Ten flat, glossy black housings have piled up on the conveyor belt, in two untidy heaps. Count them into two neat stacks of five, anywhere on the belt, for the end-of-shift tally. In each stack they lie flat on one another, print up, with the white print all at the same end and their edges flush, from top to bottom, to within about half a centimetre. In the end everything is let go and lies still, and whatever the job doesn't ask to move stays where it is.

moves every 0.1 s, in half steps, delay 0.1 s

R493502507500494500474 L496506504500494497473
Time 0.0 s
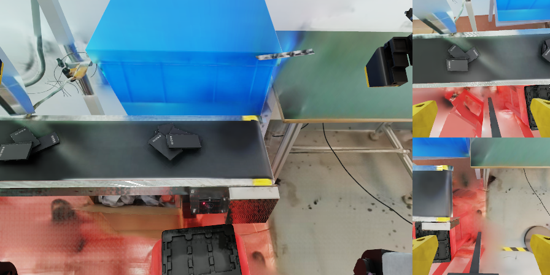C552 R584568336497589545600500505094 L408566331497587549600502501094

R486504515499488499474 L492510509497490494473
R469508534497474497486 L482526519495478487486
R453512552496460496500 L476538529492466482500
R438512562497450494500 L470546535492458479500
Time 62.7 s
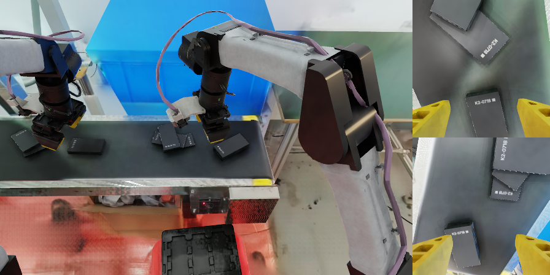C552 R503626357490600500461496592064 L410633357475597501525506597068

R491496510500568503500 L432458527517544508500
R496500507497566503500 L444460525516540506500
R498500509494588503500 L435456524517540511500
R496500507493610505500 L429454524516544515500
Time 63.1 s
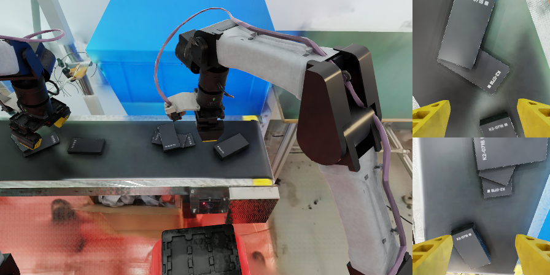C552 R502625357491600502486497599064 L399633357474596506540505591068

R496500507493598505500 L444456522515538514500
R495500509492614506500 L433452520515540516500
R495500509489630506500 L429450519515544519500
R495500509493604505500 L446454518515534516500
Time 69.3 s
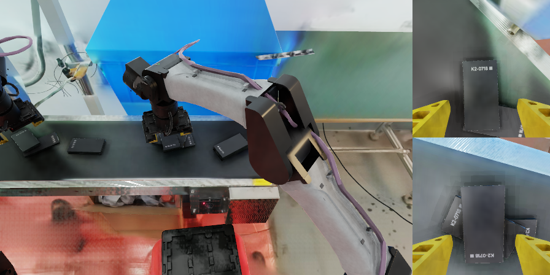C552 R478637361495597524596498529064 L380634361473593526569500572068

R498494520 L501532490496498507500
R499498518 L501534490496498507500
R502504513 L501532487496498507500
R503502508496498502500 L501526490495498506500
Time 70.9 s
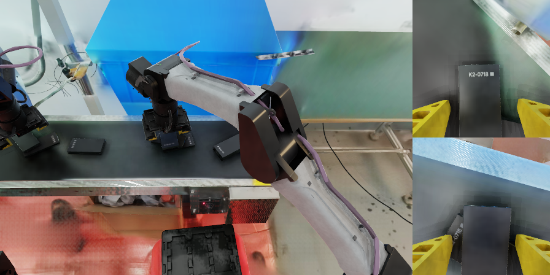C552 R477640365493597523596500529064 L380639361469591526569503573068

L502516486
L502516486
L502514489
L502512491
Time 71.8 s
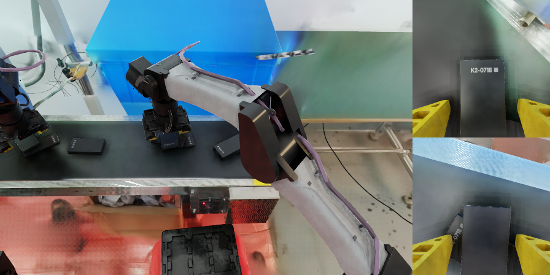C552 R477640365493597523596500530064 L380641360468592524568505573068

R500498500500500500470
R500498500499500499484
R497498497499500499491
R496498496500500500491
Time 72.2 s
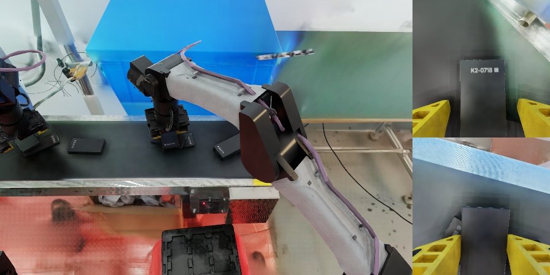C552 R477640366493597523596500529044 L380641360468592524568505573068

R498498493499498499491
R498486493500498500490 L501500499500500500466
R498476493 L501500499500502500466
R498452493503500503490 L501500499500502500481
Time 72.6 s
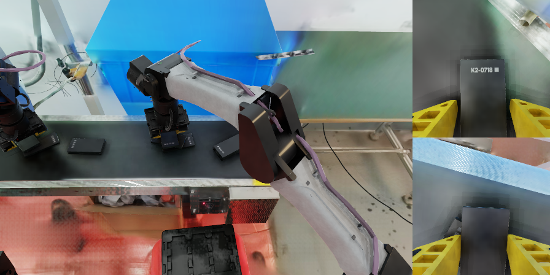C552 R477640366493597523596500529044 L380641360468592524568505573048

R498428496506500505490 L500498500500502500491
R525422493506508500490 L500498500500502500491
R550412489507516495490 L500498500500500500491
R574404487509524490490
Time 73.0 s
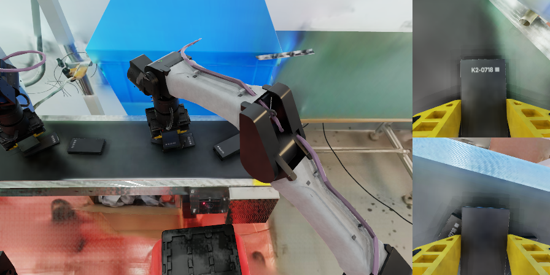C552 R479639365495598521596499529044 L380641360467592524568505573043

R563414493510522493490
R566426490511524491490
R573444486511524488490
R574454478507524487490
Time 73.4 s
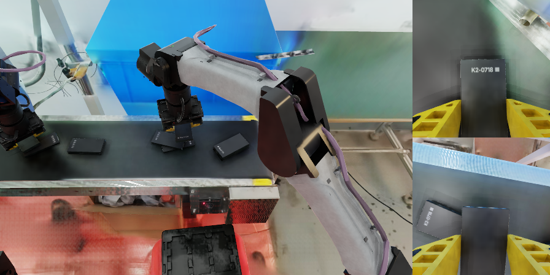C552 R490631363503597523598492520044 L380642360467592524568505573043

R545452492513550504490
R519450503518576516490
R507456501520612529490
R501460499521634536490
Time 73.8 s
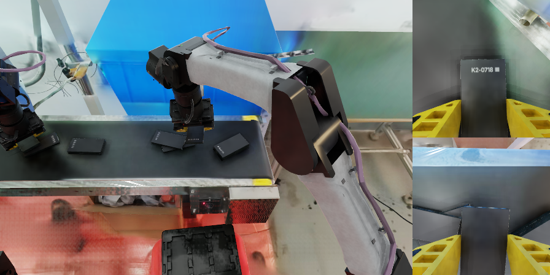C552 R497630362510597522599490497044 L380642360467592524568505573043

R500460500521638539490
R500460500521634539490
R528456490521604522490
R559450480519574506490
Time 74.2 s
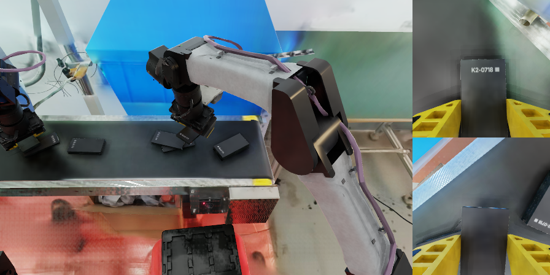C552 R497630362510597522580505440044 L380642360467592524568505573043

R582442475515552495490
R565442486517534496490
R565446486517528494490
R570458477514524488490
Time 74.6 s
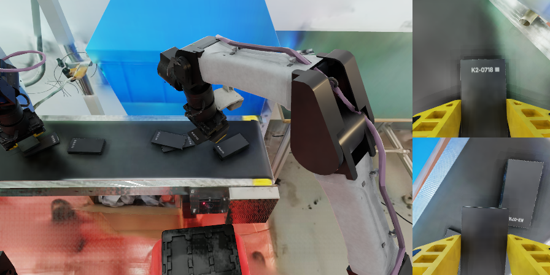C552 R507627358517596522563506422044 L380642360467592524568505573043

R578466471511524485490
R568466476511520488490
R545480490508514494490
R522494496507508498490
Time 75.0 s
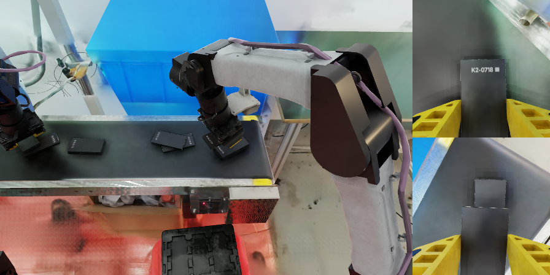C552 R517627354525595520556503417044 L380642360467592524568505573043

R508504500504506501490
R504508498
R503506500501504501490
R503510497
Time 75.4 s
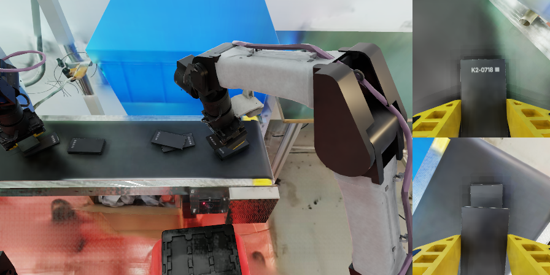C552 R518629355526594520555503416044 L380642360467592524568505573043

R503512494499502501490
R502518491
R502522489494502500490
R504522490494502500490
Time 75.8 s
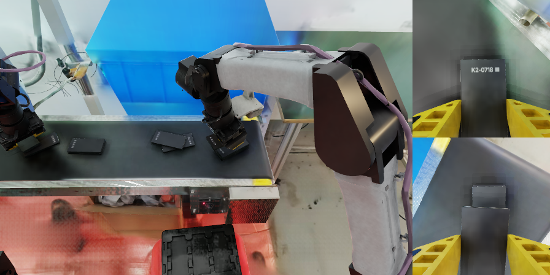C552 R518630355524595521554505416044 L380642360467592524568505573043

R502516491
R504512490
R502508489
R502506489
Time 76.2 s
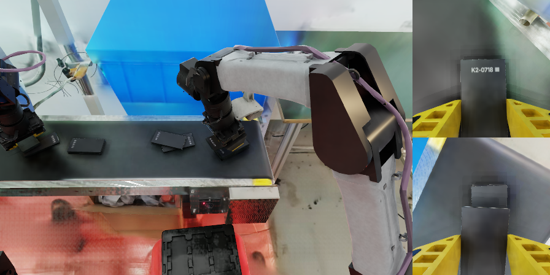C552 R518632355524595520553504415044 L380642360467592524568505573043

R504506487
R504506487
R504506487
R504506487
R504506487
R504506487
R502504489
R502502491
R503500494
R503500494
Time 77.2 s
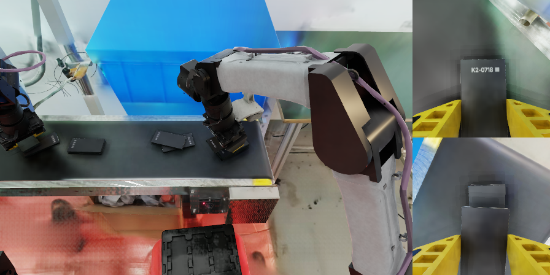C552 R519633355524595519553503415044 L380641360467592523568505573043

R503500494
R504500496
R504500496
R501498496
R501498496
R501498496
R501498496
R501498496
R511502502499500501490
R520506508499500504490
R522508512497498506490
R516500518500498508490
R507494520505496510490
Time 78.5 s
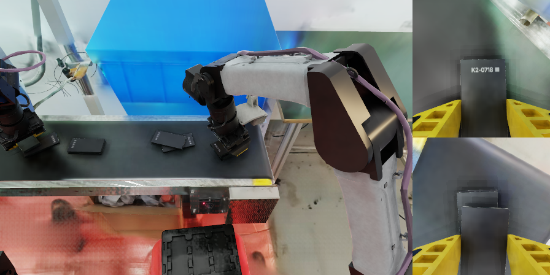C552 R522636354525596515552500415044 L380641360467592523568506573043

R502494515503494511490
R502494513503494511490
R498486514506494511490
R499488516507496510490
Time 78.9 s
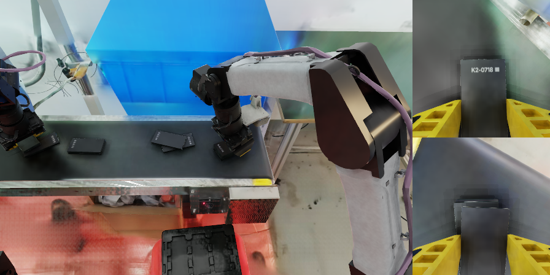C552 R524638355522596514553500415044 L380641360468592523568506573043

R498492517507496510490
R498492517506498508490
R498492517507498507490
R499492516506498505490
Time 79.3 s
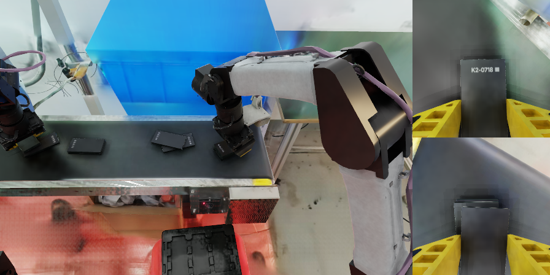C552 R524638355521597514554501416044 L380641360468592523568506573043

R499492516506498505490
R499492516506498505490
R501492514506498505490
R499492516506498505490
R498492514506498505490
R499492516506498505490
R499492516506498505490
R499492516506498505490
R498492514506498505490
R499492516506498505490
R498492514507500504490
R498492514507500504490
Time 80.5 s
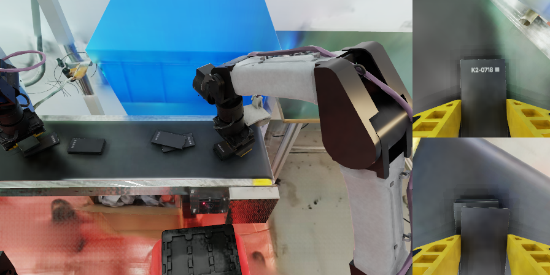C552 R524638355520597514554501416044 L380641360468592523568506573043

R498492514507500504490
R498486517505498507490
R497480521503498508490
R497480521503498508490
R497482521505498507490
R495482520504498504490
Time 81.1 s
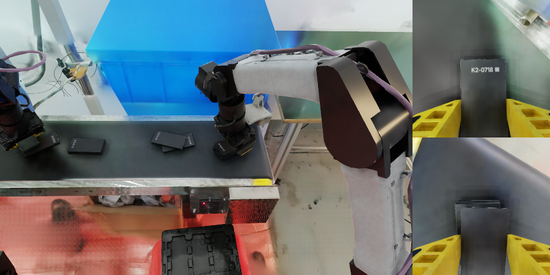C552 R524638356518598513554502416044 L380641360468592523568506573043

R491482513506498503490
R491482513506498503490
R492484512
R492484512
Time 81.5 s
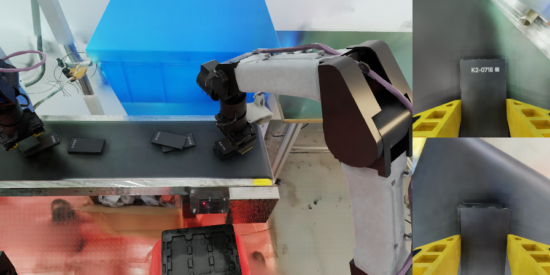C552 R524637357517598513554502416044 L380641360468592523568506573043

R492484512
R492484512
R492486512
R495488509
R497492503
R500496500
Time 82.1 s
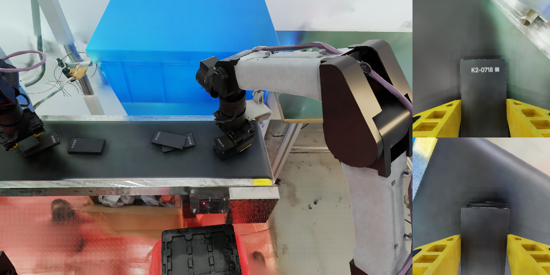C552 R524636358516598515554504416044 L380641360468592523568506573043

R500496500
R500496500
R500496500
R500496500
R500496500
R500496500
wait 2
R501496501
R501502499
R501508496
R503510494499500501490
R505510494
R505510494
R502508491
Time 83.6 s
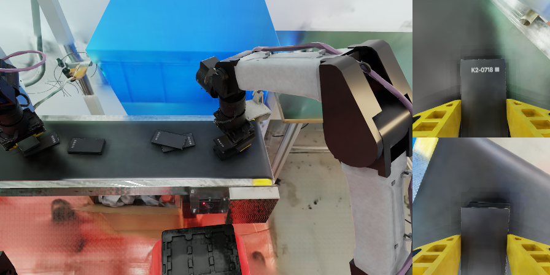C552 R523636358515598516554505416044 L380641360468592523568506573043

R502506491
R502508491
R502508491
R502508491
R502506491
R502506491
R502506491
R502506491
R502506491
R502506491
R501504496
hold
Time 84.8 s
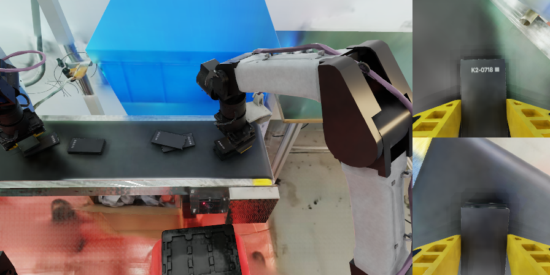C552 R524637357516598515554504416044 L380641360468592523568506573043

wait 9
R497498497498498487490
R496496496496494472490
R499496499494494468490
R504506496494494465490
R521518486492498468490
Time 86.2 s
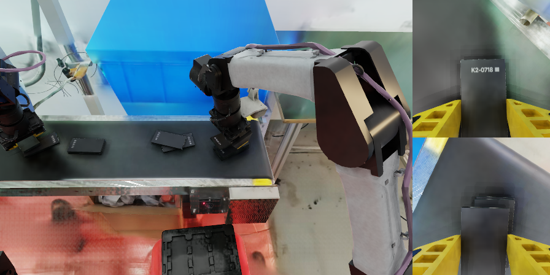C552 R521635359519597516557502418044 L380641360467592523568506573043

R528518487492502473490
R524514495495504479490
R517512499498504485490
R516512501498504485490
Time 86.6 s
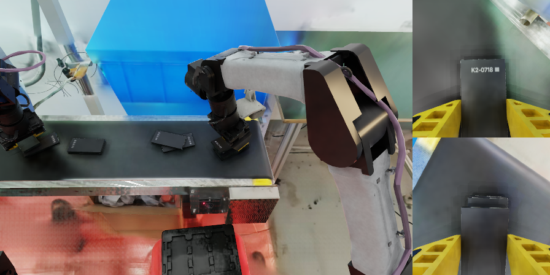C552 R522635357525596513558497419044 L380641360467592523568506573043

R517514499498502485490
R517514499498502485490
R514516499499502486490
R514516499499502486490
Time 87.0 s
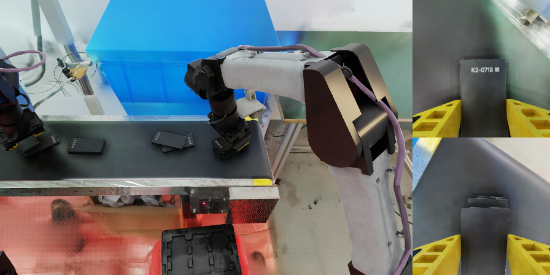C552 R522635357525596513558496419044 L380641360467592523568506573043

R514516499499502486490
R514516499499502486490
R514516499499502486490
R513514498498502487490
R507508498498502490490
hold
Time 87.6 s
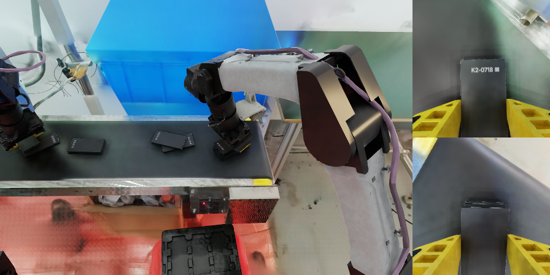C552 R524637357530595513558493419044 L380641360467592523568506573043

R501494501
R501496501
hold
hold
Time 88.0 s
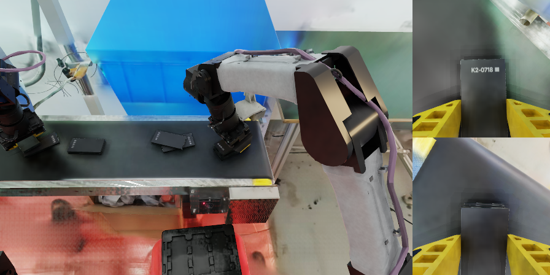C552 R524637357531594513557492418044 L380641360467592523568506573043

R500498500500500500521
R500498500500500500521
R500498500500500500515
hold
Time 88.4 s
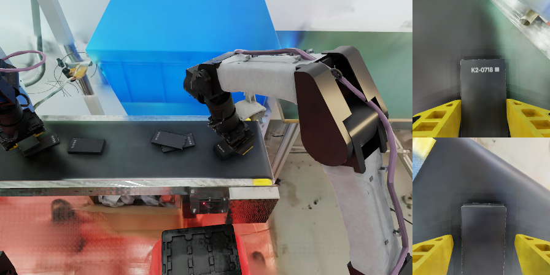C552 R524637357531594513557492418063 L380641360467592523568506573043

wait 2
R500488500
R500478500
R496456502
R493438502499498504500
